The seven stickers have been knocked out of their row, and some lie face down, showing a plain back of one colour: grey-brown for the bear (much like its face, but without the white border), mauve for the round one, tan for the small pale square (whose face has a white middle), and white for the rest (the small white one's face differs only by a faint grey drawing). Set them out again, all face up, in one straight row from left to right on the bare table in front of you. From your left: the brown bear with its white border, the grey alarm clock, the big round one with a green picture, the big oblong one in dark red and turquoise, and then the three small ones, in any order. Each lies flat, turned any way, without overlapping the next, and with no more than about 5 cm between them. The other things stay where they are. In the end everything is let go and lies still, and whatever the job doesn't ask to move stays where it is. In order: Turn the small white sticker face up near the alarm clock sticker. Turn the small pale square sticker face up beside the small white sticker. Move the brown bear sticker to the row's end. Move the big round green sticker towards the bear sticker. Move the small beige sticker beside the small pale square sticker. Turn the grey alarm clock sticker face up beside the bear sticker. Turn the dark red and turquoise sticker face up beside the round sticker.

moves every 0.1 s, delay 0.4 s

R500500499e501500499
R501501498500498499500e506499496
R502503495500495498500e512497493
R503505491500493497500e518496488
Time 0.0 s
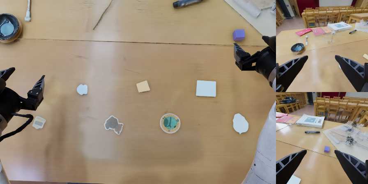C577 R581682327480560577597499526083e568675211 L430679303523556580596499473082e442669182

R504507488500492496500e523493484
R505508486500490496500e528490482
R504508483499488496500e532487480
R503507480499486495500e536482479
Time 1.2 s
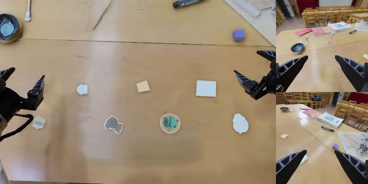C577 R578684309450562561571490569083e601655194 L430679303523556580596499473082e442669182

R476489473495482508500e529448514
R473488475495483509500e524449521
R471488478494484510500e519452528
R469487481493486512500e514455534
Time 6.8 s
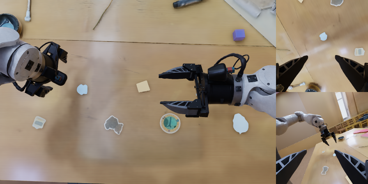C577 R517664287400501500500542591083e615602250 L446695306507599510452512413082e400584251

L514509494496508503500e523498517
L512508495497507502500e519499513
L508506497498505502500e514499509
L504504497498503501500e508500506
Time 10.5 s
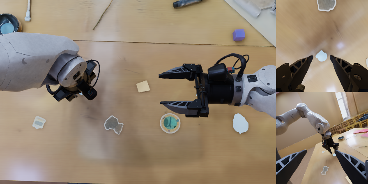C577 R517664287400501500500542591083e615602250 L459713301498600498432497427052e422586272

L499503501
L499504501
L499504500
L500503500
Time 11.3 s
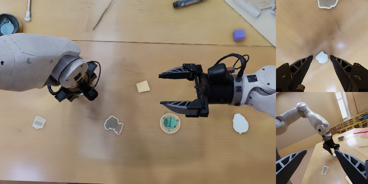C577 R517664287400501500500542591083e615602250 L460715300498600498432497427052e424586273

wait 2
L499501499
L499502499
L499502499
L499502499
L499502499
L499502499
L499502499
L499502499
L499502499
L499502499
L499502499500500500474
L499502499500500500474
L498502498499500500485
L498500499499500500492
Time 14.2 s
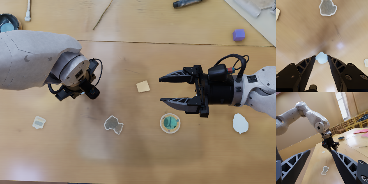C577 R517664286400500500500542591062e615602250 L463709300500600497432498427034e423583271

R502500501 L520482496502505483490
R501500501501500500500e492492509 L519483495502505483490
Re491491510 L518485496503505483490
L517486495503504483490
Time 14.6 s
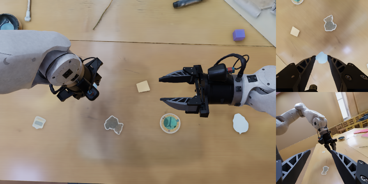C577 R517664286400500500500542591061e613599253 L470701298518598497428511431034e416580265

L517486495503504483490
R501500501 L517486496503504483490
R501500501501500500500 L517487495503504483490
L517487496503504483490
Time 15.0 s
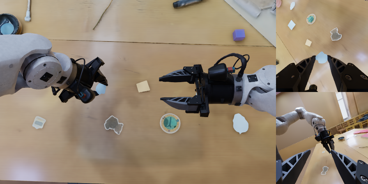C577 R517664287400500500500542591061e611598254 L479693296544590498430534437034e406582258

R499500500e495495506 L516487496504504482490
R499499501501500500500e494495506 L515487497505503483490
L515487497504503483490
R499500500 L516486497504503483490
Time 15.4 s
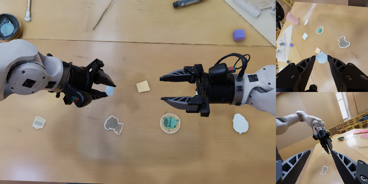C577 R518664287400500500500541591061e611597255 L486688294563578498436551443034e401586254

L515488497505502483490
R498500500 L515487497505502483490
R498500500 L514487497504502483490
R498500500 L514486497505502483490e506509511
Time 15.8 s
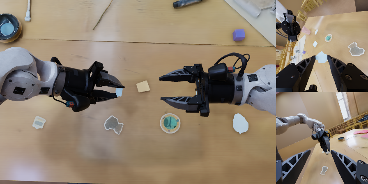C577 R517664287400500500500540591061e610596256 L493681292582557498450571450034e397593251

R498500500 L514486496505501483490e509506514
R498500500 L515487495505502484490
R498500500 L515486496505501484490
R497500500 L516482497505501483490
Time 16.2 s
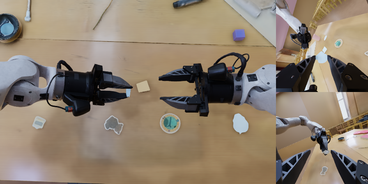C577 R517664287400500500500540592061e610596256 L499676290593537499467583456034e396599251

R497500499 L513480497504500487490e511500514
R498499499 L510480498502500492490e511488513
L505486498501501497490
R492500500 L502495499
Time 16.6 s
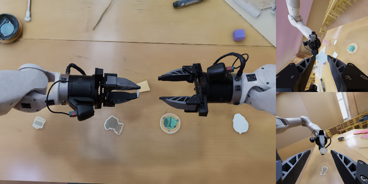C577 R516664287400500500500540592061e609596257 L506668288600509499491593464034e399603256

R486500500 Le509490509
R484499499 Le512488512
R487500499
R490500499
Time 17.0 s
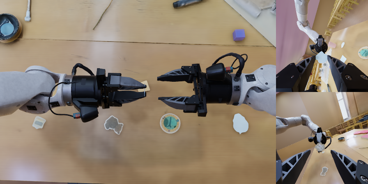C577 R516664287400500500500540592061e609596257 L508663288600503499497594466034e402602259

R492500499
R493499499 Le513489511
R494499499 Le515487513
R494500499
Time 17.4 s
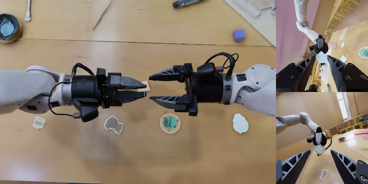C577 R511664287400500500500540592061e607596260 L508663288600503499497594466034e405599262

R494500500
R494500500
R496499500 Le512492509
R498499499 Le511492509
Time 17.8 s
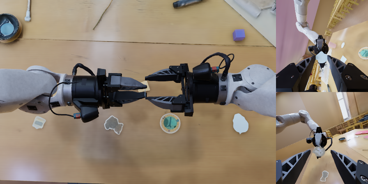C577 R508664287400500500500540592061e605596261 L509663288600503499497594466034e408597264

hold
hold
hold
hold
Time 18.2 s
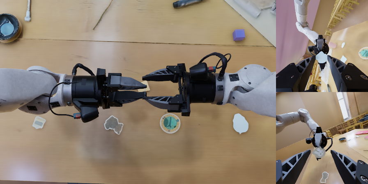C577 R507664287400500500500540592061e605596262 L509663288600503499497594466034e409595265

hold
R500500500501500500466
R500501500501500500466
R500501500500500500479
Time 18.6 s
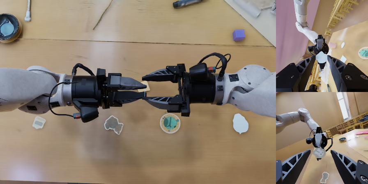C577 R506664287400500500500540592061e605596262 L509663288600503499497594466034e410595266

R500501501500500500491
R500501501500500500491
R500501501500500500491
hold
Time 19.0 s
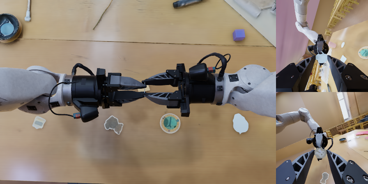C577 R506663287400500499499539592036e605596262 L508663288600503499497594466034e410595266

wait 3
L500500499500500499518
L500500499500500499518
L500501501500500500512
L499502501
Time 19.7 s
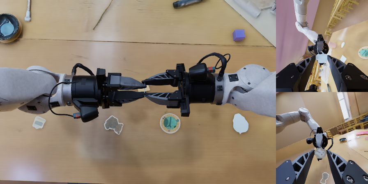C577 R506664287400500499499539592036e604596262 L508663288600503499497594466034e410595266

L499502501
hold
hold
R513505498501500498490 L490506503500499503500
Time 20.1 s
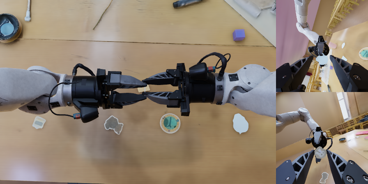C577 R506664287400500500500540592036e605596262 L509662287600502498498594466050e410595266

R527510497502500496490 L482511505500499506500
R531514500503501489490 L485512507500500511500
R528515500505501483490 L493512507500500516500
R523511500506500482490 L498510505500500517500
R521510499505500483490 L500510503500501517500
R519510499505499482490 L500510504500501518500e519469503
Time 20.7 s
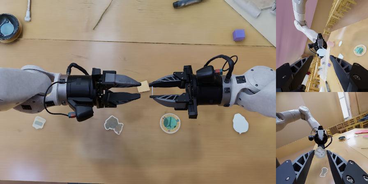C577 R513667286400505499501538592036e606595259 L504666289600509499492593466050e409593265

R518511498505498482490 L501509504500500518500
R517510498505498482490e494474492 L501509503500500517500
R518510498505498482490e493475492 L501510502499501517500
R517509499505498483490 L501510503499501518500
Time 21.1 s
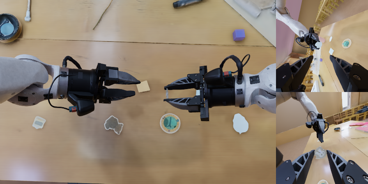C577 R522673285405531500510531595036e607584255 L503671292594533500468588466050e413583264

R516511499505497482490 L501510504500501518500
R516511498504497482490 L502510503500501517500
R516511497504497482490 L502510503500501517500
R517511497504496482490 L502510504500501518500
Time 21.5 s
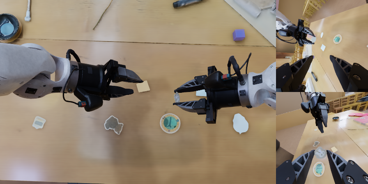C577 R529678284416554500514521597036e604573253 L503676294582557499447577465050e423571265

R516511497503496483490 L502510504500501518500
R517512498503496482490 L503510505501500517500
R516513497503496482490 L503510506501500517500
R515513498503495483490 L503511506500501518500
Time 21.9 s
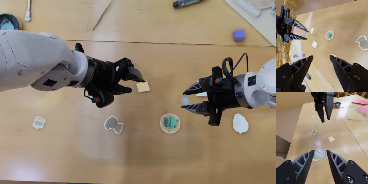C577 R536683283433575500514512598036e596564253 L503681295565576499428561465050e436563266

R516513497503495483490 L503512507500501518500
R516515497502495482490 L504513507500501517500e531505503
R516516496501495482490 L504514507500500517500e529509504
R517519496501495483490 L505516507500500517500
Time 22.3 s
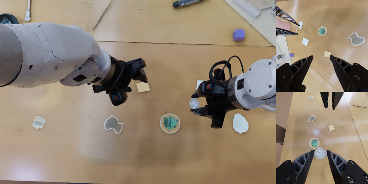C577 R543689282455589500511506599036e587559256 L504686297543590499415540465050e451560266

R519521495501495483490 L505518507500501517500
R519525494500496487490 L506523508500501513500
R516525495500498492490 L507524508500500508500e507527515
R515522497500499494490 L505521506500500506500e497525516
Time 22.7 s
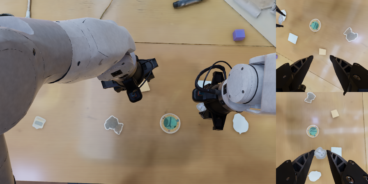C577 R551695282480598500505501600036e576557261 L505692299518598499408516465050e465562267

R514518497499499495490 L505516505500500504500
R508510499 L504509503
R505509500 L502508502
R504510500 L500510502e488512509
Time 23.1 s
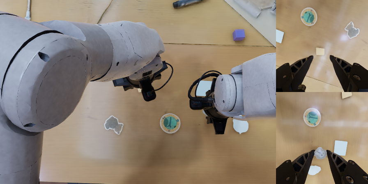C577 R557705280496600500500500600036e569563267 L506701302500600499406500466050e474570270

R504511499 L500511501e486514510
R504509500 L502508500
R503507500 L502506500
R503505500 L501505501
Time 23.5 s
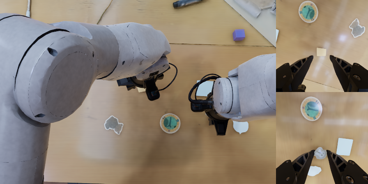C577 R560709279500600499500501600036e568567271 L507705303497600499406497466050e474576273

R502505500 L501505501e493508505
R502504500 L501505501e491508505
R502504500 L501503500
R502505501 L501500500
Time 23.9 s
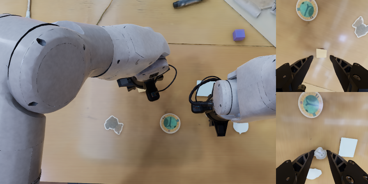C577 R561713279500600499499501600036e568570272 L508708303497600499406497466050e471580276

R501504501
R501501500
hold
hold
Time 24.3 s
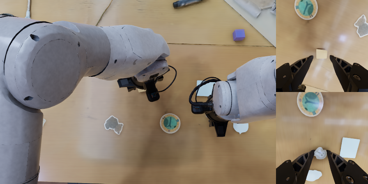C577 R561715279500600499499501600036e568572273 L508710303497600499406497466050e470582277

R501500501501500500514 L501507499
R501500501501500500514 L501512497500501500500
R501500499500500500510 L500511496
R500496500 L500508499
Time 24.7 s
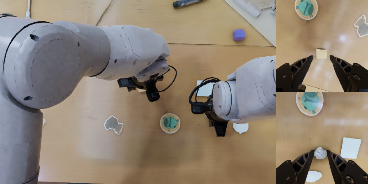C577 R562715279500600499499501600036e568572274 L508710304497600499406497466050e470582277

R500492500 L500507500
R500492501 L500507499
R500493501 L500505500
R500494500 L500503500e495504502
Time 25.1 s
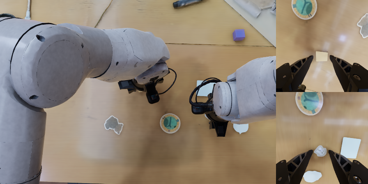C577 R562715279500600500499500600048e568572273 L508713303497600499406497467050e470584277

R500495500 L500502500e495503502
R500495500 L500502499
R501495501 L500502499
R501496501 L500502499
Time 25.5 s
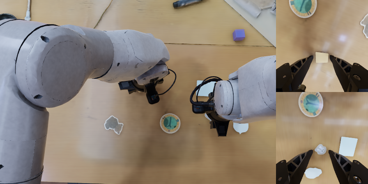C577 R562712279500600500499500600048e568569272 L508715303497600499406497467050e471586278

R500498500
hold
hold
hold
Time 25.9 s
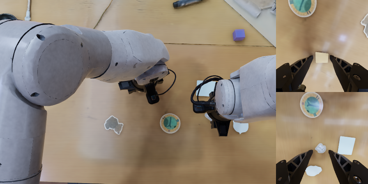C577 R562710279500600500499500600048e568568271 L508715303497600499406497467050e470587278

hold
L500501500500500500475
L500501500500500500475
L499501499500501500486
L499501499500501500492
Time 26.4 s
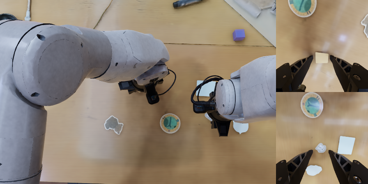C577 R562710279500600500499500600048e568567271 L508715303497600499406497467050e470587278

L499501499500500500491
L499501499500500500491
hold
hold
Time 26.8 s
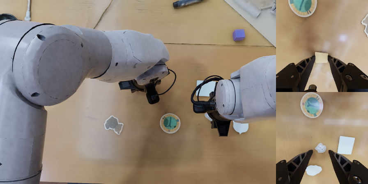C577 R562710279500600500499500600048e569567270 L508715303498600499406498467035e469586278

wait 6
R497487502500501504507 L500485497
R493474503500502507507 L501470494500500498490
R491471505500502512500 L504464494500500490490
R489474504500502517500 L504468490500501484490
R491478504500503518500 L502474489500501482490
R491481503499503518500 L504479489500502482490
R491482504499503518500 L502482490500501482490
